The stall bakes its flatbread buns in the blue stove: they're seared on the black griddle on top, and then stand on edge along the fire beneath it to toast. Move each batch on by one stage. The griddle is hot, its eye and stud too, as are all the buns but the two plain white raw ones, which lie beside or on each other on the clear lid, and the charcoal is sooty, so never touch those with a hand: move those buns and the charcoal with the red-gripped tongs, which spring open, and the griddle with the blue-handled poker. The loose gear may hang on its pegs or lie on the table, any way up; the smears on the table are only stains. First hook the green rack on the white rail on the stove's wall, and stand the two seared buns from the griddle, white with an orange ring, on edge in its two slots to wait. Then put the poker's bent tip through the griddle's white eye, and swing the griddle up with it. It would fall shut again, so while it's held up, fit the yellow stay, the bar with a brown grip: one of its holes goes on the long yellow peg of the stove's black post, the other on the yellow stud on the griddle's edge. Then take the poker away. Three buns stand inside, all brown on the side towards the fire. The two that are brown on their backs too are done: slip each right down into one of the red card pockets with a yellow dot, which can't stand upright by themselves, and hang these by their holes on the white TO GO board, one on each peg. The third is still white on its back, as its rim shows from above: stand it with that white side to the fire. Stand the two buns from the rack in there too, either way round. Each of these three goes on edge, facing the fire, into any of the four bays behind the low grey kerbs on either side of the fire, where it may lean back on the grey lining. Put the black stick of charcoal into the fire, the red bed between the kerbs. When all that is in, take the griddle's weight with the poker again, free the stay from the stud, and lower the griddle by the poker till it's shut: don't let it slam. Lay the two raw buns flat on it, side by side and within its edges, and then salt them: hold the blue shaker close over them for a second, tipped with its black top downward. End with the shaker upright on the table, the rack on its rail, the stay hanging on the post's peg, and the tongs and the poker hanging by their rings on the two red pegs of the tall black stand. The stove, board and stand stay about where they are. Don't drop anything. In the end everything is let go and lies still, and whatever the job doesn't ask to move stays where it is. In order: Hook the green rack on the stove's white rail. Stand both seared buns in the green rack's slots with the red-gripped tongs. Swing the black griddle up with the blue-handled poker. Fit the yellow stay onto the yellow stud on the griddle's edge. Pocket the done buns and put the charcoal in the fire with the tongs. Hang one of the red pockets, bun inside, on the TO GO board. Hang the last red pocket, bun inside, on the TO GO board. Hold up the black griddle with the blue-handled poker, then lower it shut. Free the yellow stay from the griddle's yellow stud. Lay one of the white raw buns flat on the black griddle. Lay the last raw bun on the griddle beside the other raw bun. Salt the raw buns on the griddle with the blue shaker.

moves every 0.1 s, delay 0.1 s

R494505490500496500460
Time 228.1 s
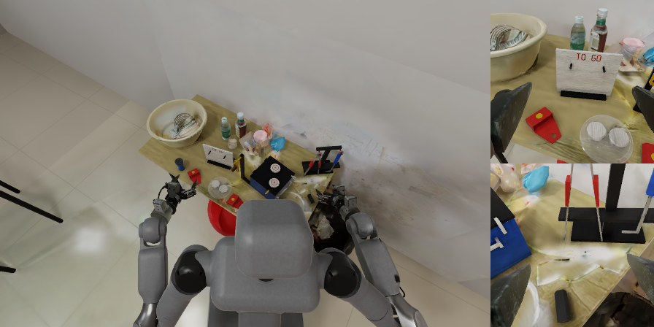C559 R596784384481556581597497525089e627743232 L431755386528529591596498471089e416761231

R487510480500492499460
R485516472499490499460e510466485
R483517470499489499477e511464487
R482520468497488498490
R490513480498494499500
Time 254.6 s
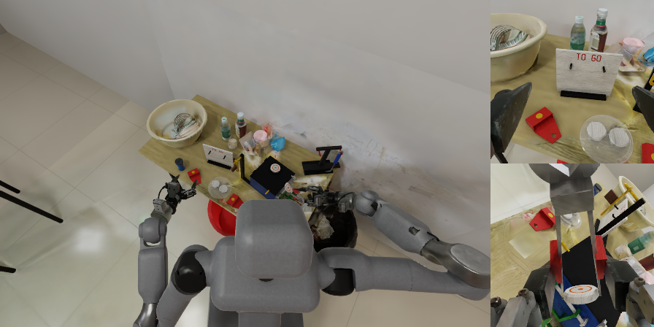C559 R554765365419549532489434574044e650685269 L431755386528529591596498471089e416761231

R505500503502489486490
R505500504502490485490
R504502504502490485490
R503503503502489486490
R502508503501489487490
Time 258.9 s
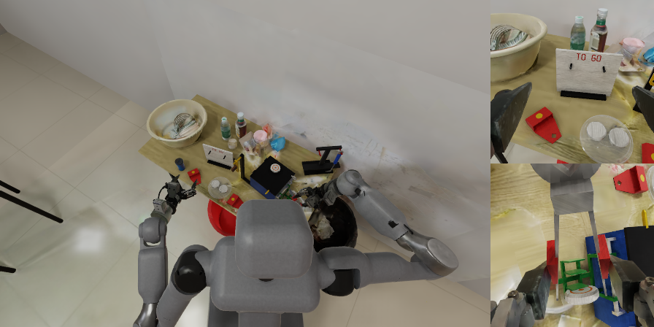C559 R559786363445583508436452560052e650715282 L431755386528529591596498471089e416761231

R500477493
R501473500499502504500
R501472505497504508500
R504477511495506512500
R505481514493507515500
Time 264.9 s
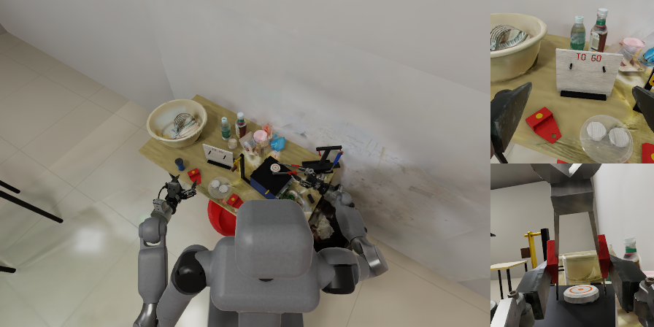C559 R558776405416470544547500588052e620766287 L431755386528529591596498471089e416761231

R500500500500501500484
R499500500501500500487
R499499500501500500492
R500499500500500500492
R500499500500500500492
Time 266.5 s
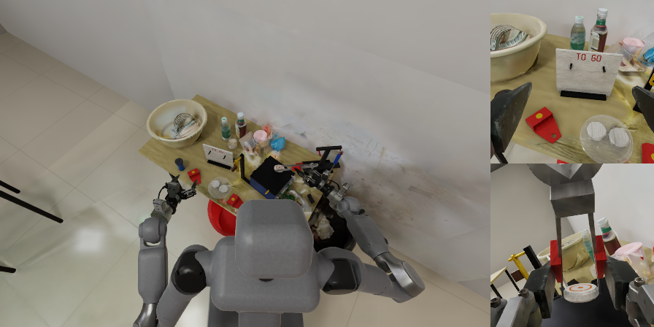C559 R561765403427493568561537570044e638746267 L431755386528529591596498471089e416761231

R501490488484506500490
R501493488484507499490
R501493488484507498490
R501493487484507498490
R503493488484507498490
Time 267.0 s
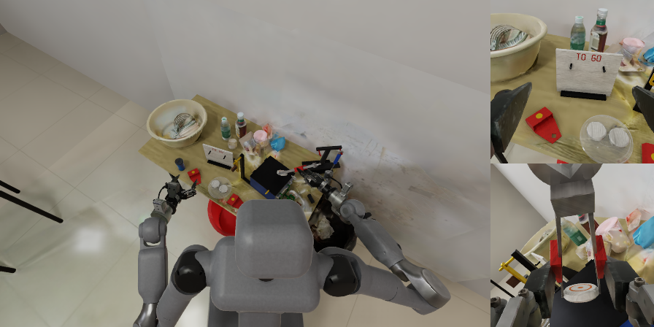C559 R564762399438515577570555546044e644730258 L431755386528529591596498471089e416761231

R505494486484508498490
R508494485485508498490
R509496484486509498490
R511499485486510498490
R507500486486510499490
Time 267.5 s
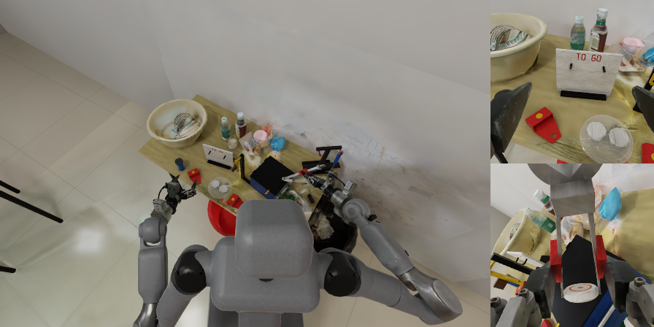C559 R569762392452541578577563515044e645724252 L431755386528529591596498471089e416761231

R505500488486510499490
R502502488486509498490
R500501490487509498490
R499501491487510498490
R499502491487510498490
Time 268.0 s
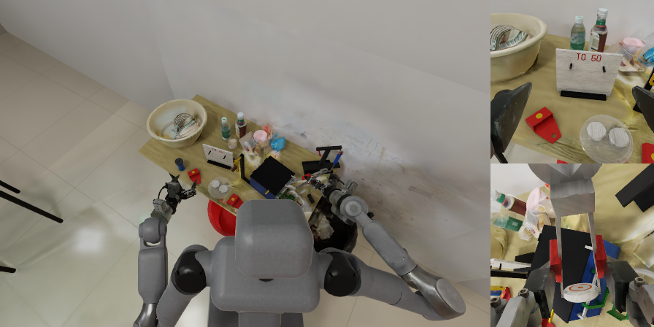C559 R572765386467562571577562482044e646720255 L431755386528529591596498471089e416761231

R499505491487510498490
R500508491486511498490
R500513491487510498490
R501515493489508497490
R502514494491506498490
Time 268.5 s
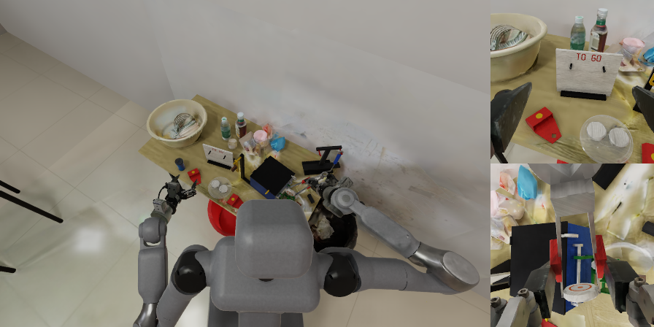C559 R572770381481578560570553453044e651703272 L431755386528529591596498471089e416761231

R502512498495504498490
R501511499497503499490
R501511497497502499490
R501510498497502499490
R501509498497502499490
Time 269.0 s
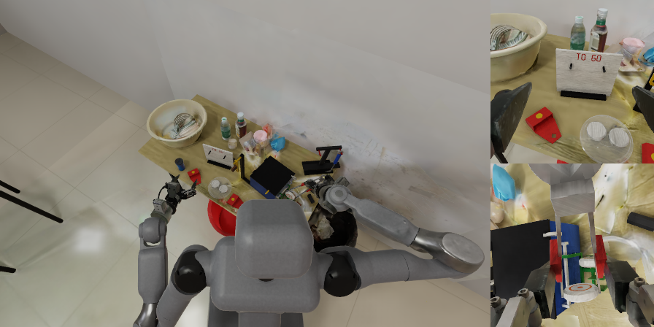C559 R573775380486583554567548444044e651691282 L431755386528529591596498471089e416761231

R501509499497502499490e499498509
R501508499e499501507
R500505499
R501502500
hold
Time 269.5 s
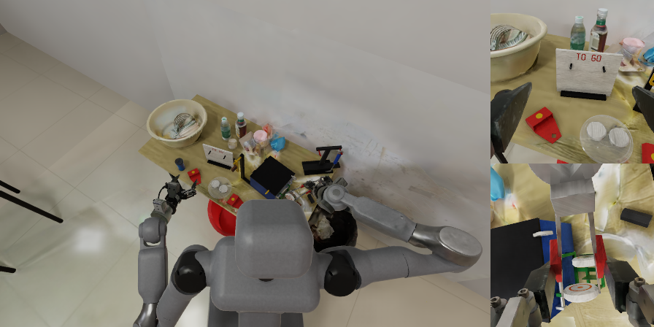C559 R573778380487584552566546441044e650689285 L431755386528529591596498471089e416761231

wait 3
R500506499
R499512499
R500515498
R501513498
R501511498
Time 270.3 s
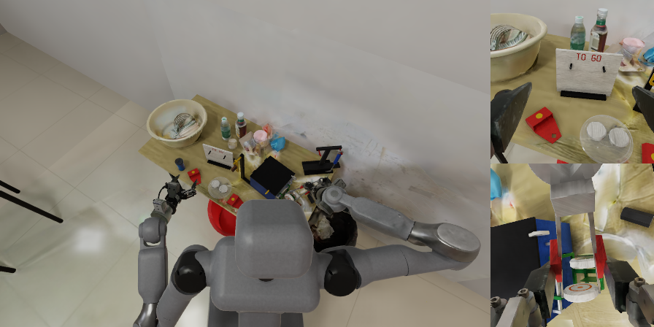C559 R573782380487584552566547441044e650688287 L431755386528529591596498471089e416761231

R501507499
R501506499e501508502
R501507500e501509502
R500509499
R500508499
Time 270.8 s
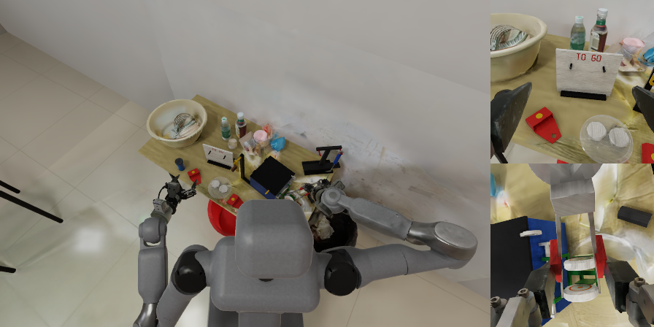C559 R573785380488584552566546441044e650689288 L431755386528529591596498471089e416761231

R500504500
R501502500
hold
hold
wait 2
R500501499500501500514
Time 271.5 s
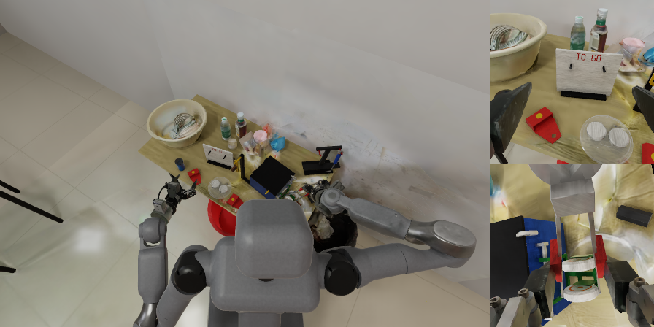C559 R573787380488584552566546441044e650689289 L431755386528529591596498471089e416761231

R500500500500501500506
hold
hold
hold
hold
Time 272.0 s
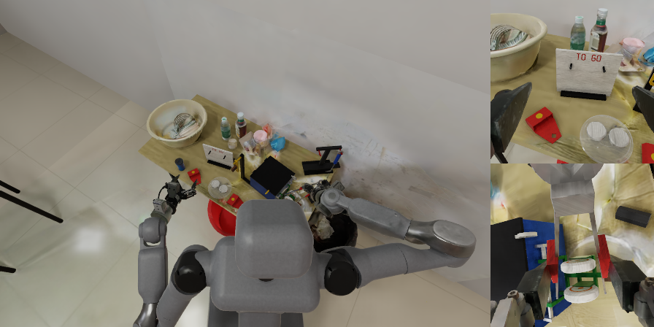C559 R573787380488584552566546440052e650689289 L431755386528529591596498471089e416761231

R504494500
R509488501
R509480504
R507476504
R506475508502497497500
R507476511502495495500
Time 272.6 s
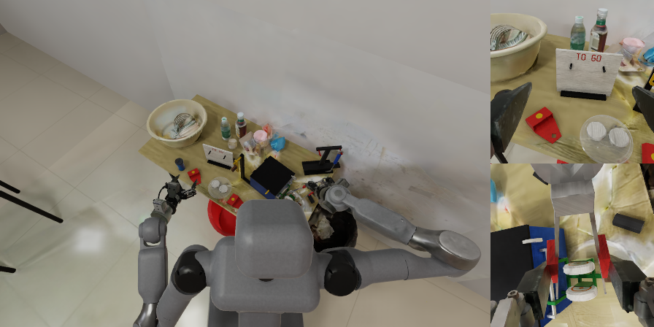C559 R577780380489585551567545441052e651692283 L431755386528529591596498471089e416761231

R513483520503491491500
R518491528504489489500
R520498528504488488500
R518502525503488488500e498495511
R516507520502488488500
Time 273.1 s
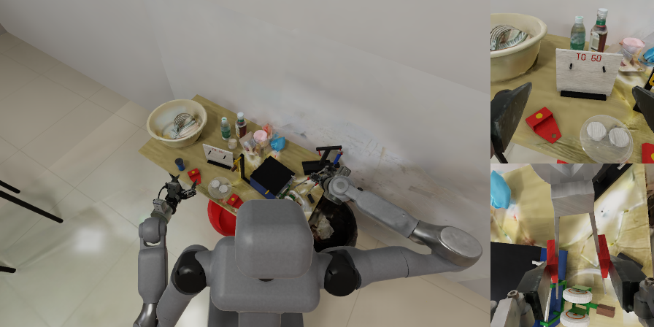C559 R583774390493584554584534457052e650689286 L431755386528529591596498471089e416761231

R513509518502487489500
R512512514502487489500
R513516512502487489500
R511518510501487489500
R512519509500487490500
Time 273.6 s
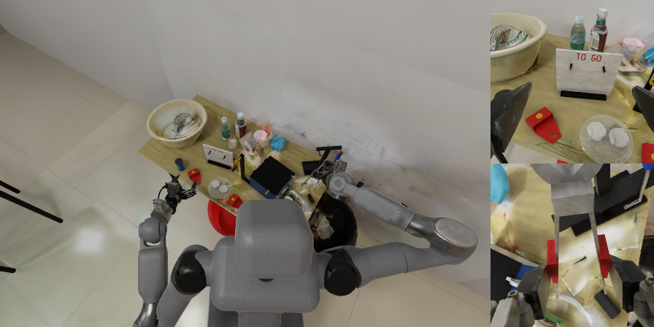C559 R589779399497582557597517481052e649687291 L431755386528529591596498471089e416761231

R510517510500487491500
R510515510501490492500
R507512509501492493500
R504510508500494495500
R503506508499496497500
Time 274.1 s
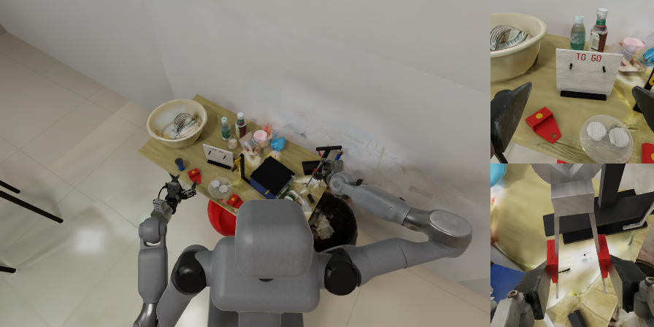C559 R593785404497581558600504500052e648685296 L431755386528529591596498471089e416761231

R503505507500497498500
R502504507500498498500
R502504506500498498500
R501503507500497498500
R502503506
